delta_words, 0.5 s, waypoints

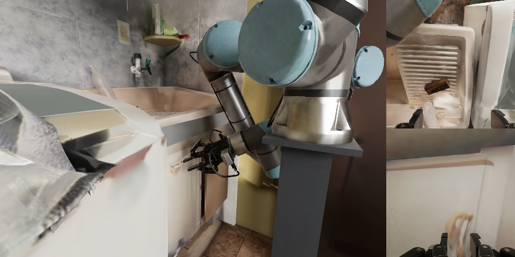R -16 266 643, -87 45 20, -46 -89 3, 32. L -92 -304 556, -38 89 24, -53 0 -85, 88. Camera 660, 0 20 98, 100 0 0

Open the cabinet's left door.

R left 23 down 7 away 2 tipnear 1 cw 9 tipleft 10 open 1
